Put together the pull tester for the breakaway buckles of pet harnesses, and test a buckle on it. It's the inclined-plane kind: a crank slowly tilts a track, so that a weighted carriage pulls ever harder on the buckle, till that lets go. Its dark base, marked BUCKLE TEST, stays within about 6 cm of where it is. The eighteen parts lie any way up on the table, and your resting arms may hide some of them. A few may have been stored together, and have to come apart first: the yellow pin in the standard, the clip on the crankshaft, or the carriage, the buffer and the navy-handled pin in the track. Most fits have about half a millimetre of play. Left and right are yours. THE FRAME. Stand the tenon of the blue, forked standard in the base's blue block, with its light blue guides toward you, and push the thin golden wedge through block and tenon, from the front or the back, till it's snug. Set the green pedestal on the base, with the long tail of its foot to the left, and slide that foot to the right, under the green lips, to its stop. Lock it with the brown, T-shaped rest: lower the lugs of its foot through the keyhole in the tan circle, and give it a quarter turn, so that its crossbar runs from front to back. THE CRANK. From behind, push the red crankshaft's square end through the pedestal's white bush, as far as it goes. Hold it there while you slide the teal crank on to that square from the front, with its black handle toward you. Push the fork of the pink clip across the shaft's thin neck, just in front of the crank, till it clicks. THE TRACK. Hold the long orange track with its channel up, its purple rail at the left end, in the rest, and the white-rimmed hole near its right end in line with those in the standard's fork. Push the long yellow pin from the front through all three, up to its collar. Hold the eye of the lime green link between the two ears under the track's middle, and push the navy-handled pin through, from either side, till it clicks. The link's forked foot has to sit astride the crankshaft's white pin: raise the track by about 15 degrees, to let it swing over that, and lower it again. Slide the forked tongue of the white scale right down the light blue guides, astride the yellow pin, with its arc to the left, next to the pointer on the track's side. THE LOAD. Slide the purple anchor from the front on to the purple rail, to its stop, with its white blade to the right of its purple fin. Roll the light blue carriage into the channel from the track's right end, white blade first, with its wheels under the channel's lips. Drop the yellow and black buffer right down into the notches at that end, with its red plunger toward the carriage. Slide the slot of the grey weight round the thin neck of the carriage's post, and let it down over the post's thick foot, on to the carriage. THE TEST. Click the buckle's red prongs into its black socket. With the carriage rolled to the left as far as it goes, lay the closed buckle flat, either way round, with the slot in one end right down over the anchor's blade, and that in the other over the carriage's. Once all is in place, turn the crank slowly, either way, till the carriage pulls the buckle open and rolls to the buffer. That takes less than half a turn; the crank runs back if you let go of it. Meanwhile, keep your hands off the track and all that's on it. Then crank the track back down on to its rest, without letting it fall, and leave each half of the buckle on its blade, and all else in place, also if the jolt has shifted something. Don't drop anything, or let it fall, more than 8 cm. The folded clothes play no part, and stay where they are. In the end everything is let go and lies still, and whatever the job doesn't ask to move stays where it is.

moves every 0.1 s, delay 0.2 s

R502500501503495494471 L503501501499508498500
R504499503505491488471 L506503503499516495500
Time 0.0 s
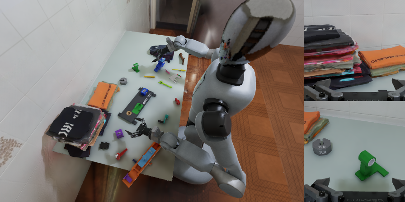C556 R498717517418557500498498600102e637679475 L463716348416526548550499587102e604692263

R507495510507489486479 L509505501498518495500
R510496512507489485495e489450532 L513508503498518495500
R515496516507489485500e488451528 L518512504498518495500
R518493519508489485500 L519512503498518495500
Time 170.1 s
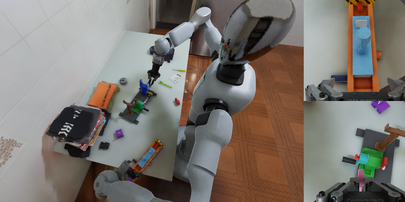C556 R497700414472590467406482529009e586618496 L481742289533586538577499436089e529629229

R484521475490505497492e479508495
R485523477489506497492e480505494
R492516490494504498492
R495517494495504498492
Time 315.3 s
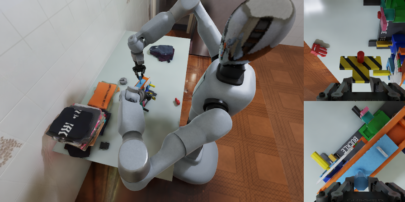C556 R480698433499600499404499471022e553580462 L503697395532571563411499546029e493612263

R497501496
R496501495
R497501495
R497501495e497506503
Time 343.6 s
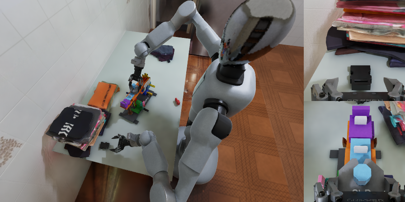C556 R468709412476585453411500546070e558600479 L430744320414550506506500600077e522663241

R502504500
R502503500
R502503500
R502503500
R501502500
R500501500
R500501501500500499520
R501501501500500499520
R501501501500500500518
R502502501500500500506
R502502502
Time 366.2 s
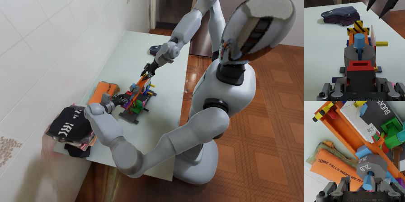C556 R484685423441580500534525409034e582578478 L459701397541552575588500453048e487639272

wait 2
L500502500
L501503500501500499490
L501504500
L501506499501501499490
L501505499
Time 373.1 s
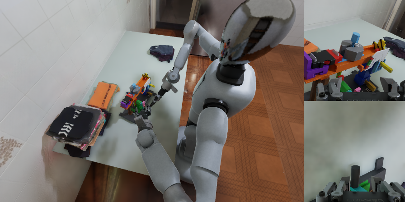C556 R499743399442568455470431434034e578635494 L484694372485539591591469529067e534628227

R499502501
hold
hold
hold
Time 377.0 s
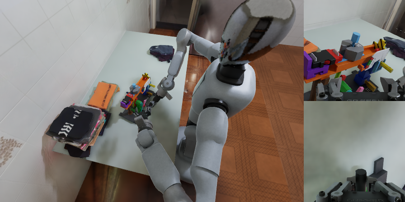C556 R489751390440567455467429438018e565645487 L484694372485539591591469529067e534628227

R498497494
R497496494
R497496494e501504499
R497495494e501505500
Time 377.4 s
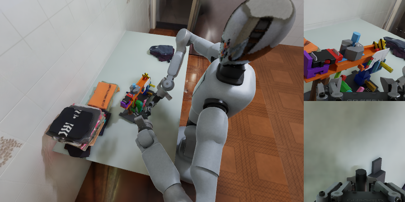C556 R488751389440567456466429438018e564645487 L484694372485539591591469529067e534628227

R498495494
R498495494
R497493493
R497492493
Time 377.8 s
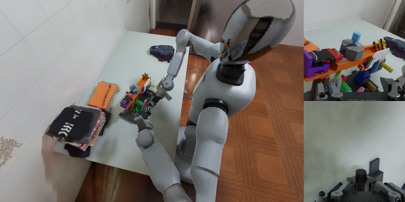C556 R487750388441567456466429438018e564646486 L484694372485539591591469529067e534628227

R497492492
R496491492
R496490492
R496490492
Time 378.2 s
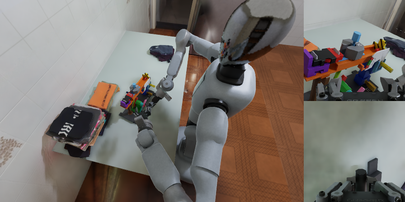C556 R487749387441568456465430438018e563646486 L484694372485539591591469529067e534628227

R496489492
R496488492
R496488492e502502501
R496488493e502503501
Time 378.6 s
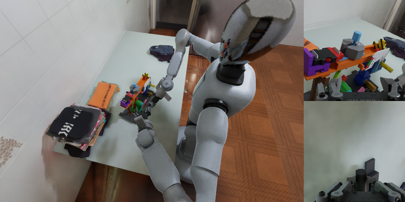C556 R487748386441568456465430438018e562646486 L484694372485539591591469529067e534628227

R496488493
R496488494
R496488494
R496487494
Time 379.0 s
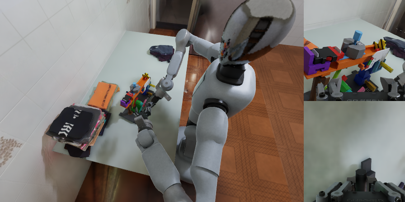C556 R486746385441568456465430438018e563646486 L484694372485539591591469529067e534628227

R496487494
R496487494
R496487495
R497487495
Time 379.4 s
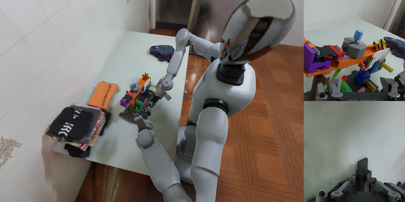C556 R486744384441568456465430438018e563645486 L484694372485539591591469529067e534628227

R497487496
R497487496e504501502
R497488497e505501502
R498488497
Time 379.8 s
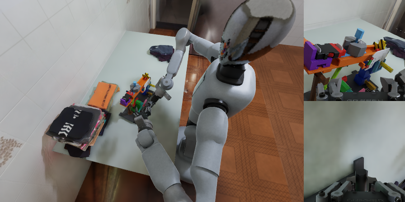C556 R485741383441568456466430438018e563644486 L484694372485539591591469529067e534628227

R498489498
R498488498
R498488499
R499489499
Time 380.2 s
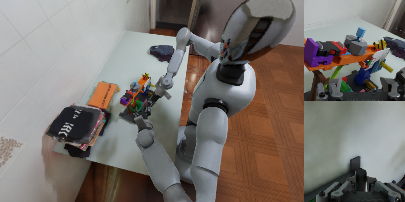C556 R485739383441568456466429438018e564644487 L484694372485539591591469529067e534628227

R499489500
R499489500
R499489500
R499490500
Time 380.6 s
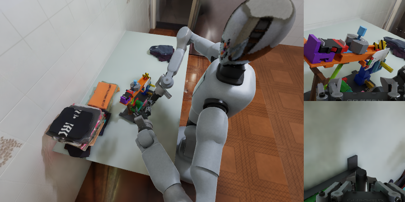C556 R485737383441567455466429438018e564643487 L484694372485539591591469529067e534628227

R500490501
R500490501
R500491501
R500491502
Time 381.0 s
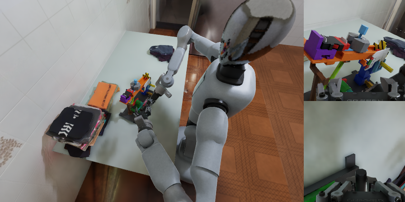C556 R485734383441567455466429438018e565642488 L484694372485539591591469529067e534628227

R500491502
R500491502
R501492502
R501492503e507500503
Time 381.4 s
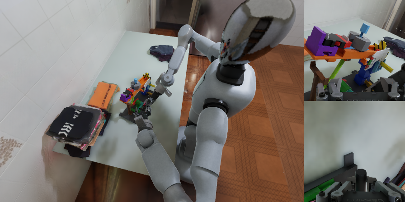C556 R486732384441567455467429438018e566640489 L484694372485539591591469529067e534628227

R501492503
R501492503
R501495502
R500496501
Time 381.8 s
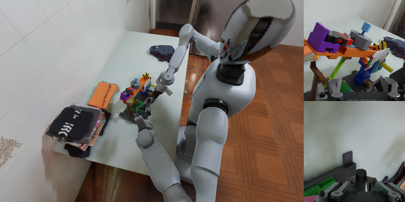C556 R486730385441567455467429438018e568640490 L484694372485539591591469529067e534628227

R500497501
R500497501
R499497500
R499498500
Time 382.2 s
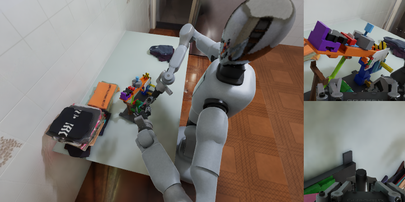C556 R487730385441567455467429438018e569640490 L484694372485539591591469529067e534628227

R499498500
hold
hold
hold
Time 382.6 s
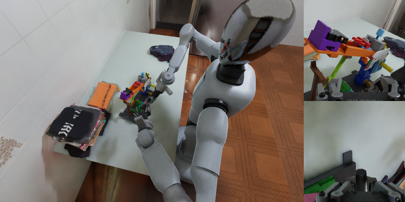C556 R487729385441567455467429438018e569640490 L484694372485539591591469529067e534628227

hold
R498501499
R497504497501500500490
R496507496
R496508496
R497508496
R497508497
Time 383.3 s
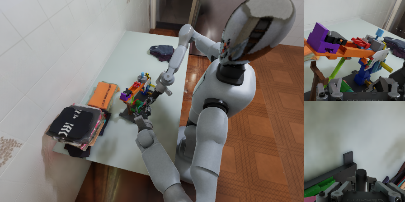C556 R486731384441568456466430437018e567640489 L484694372485539591591469529067e534628227

R497508497
R497508497
R497508498
R497508498
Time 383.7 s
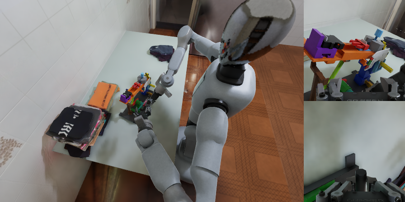C556 R486734383441568456466430437018e566642488 L484694372485539591591469529067e534628227

R497508498
R497508499
R497508499
R498508499
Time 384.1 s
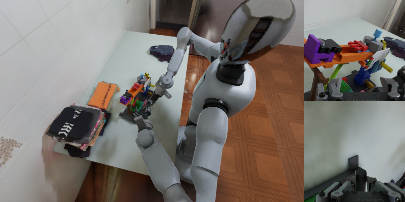C556 R485738383441568456466430437018e565644487 L484694372485539591591469529067e534628227

R498508500e502509499
R498508500e503509499
R499508501
R499507501
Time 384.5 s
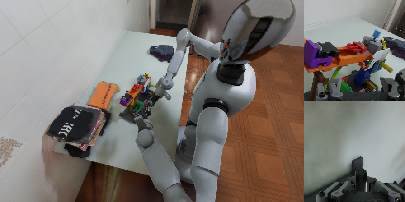C556 R485741383441568456466430437018e565647487 L484694372485539591591469529067e534628227

R499507502
R500508503
R501508503
R501509504
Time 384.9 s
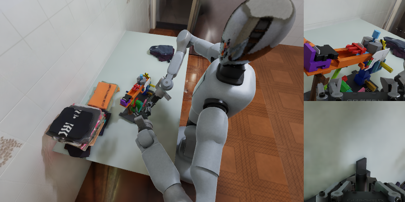C556 R486744384441568456466430438018e565648487 L484694372485539591591469529067e534628227

R502509504
R502508505
R502508506
R503508506
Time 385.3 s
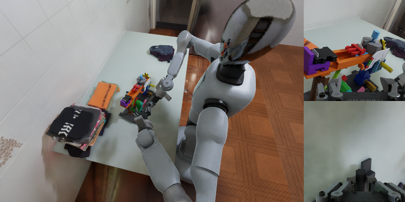C556 R486747385441567456467429438018e566649487 L484694372485539591591469529067e534628227

R503508507
R503508507
R503508508
R503508508
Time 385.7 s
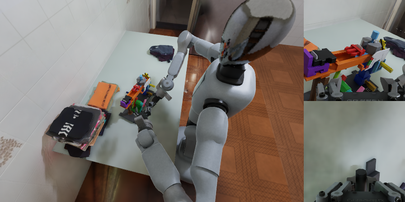C556 R487749387441567455467429438018e568650488 L484694372485539591591469529067e534628227

R504507509
R504507509
R504506509
R504505509
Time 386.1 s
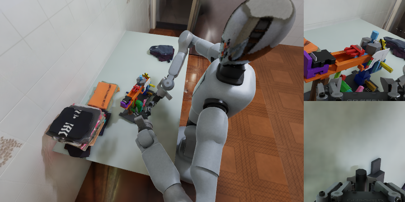C556 R489750390441567455467429438018e570650489 L484694372485539591591469529067e534628227

R504505510
R504505509
R503504507
R503503507e508502503
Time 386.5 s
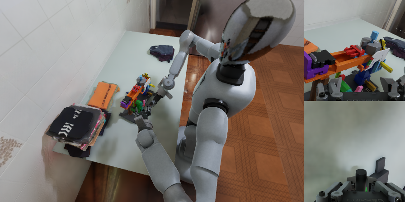C556 R490751392441567455467429438018e572649490 L484694372485539591591469529067e534628227

R504503508
R503503507
R501502503
R500502502
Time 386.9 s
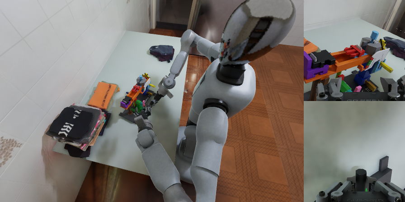C556 R491752394441567455467429438017e575649491 L484694372485539591591469529067e534628227

R500502502
R500502502
R500502502
R500502502
R500502501
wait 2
R500500501500500500520
R500500501500500500520
R500500500500500500517
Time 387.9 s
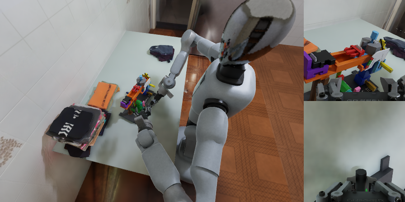C556 R491752395441567455467429438018e575650491 L484694372485539591591469529067e534628227

R501500498500499500505
R501500498
R501500498
hold
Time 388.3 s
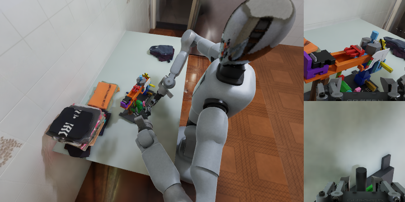C556 R491752396441567456467429437036e575649491 L484694372485539591591469529067e534628227

R507493503
R513486508
R516483511
R516484510
R516484510
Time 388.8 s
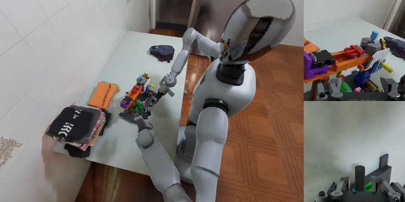C556 R494749398441567455467429437036e579647493 L484694372485539591591469529067e534628227

R517483510
R510490506
R504497501
R502500500
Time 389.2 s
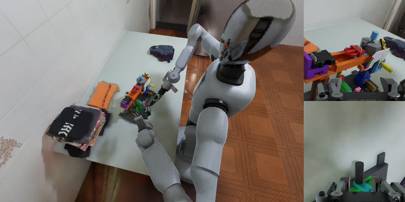C556 R499743402441567456467429437036e587642496 L484694372485539591591469529067e534628227

R502500500
hold
hold
hold
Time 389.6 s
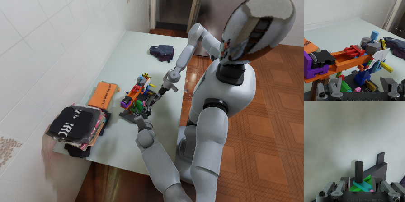C556 R500742402441567455467429437036e588641496 L484694372485539591591469529067e534628227

hold
hold
hold
hold
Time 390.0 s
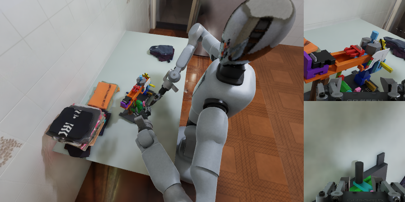C556 R500742402441567455467429437036e588641496 L484694372485539591591469529067e534628227

hold
hold
hold
hold
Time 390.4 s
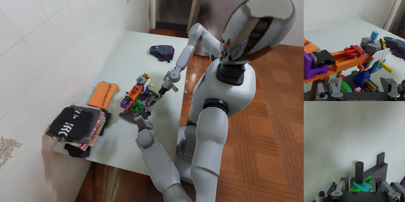C556 R500742402441567455467429437036e588641496 L484694372485539591591469529067e534628227

done
